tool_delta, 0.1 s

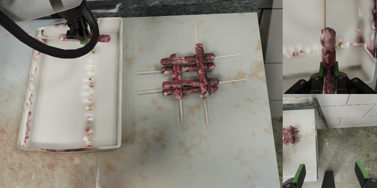R 341 306 339, 2 88 48, 100 1 -6, 91. L -253 758 623, 0 100 0, 12 0 99, 20. Camera 856, -11 86 49, 99 12 0

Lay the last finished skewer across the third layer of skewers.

R500500500500500500501 L466483469501500521480
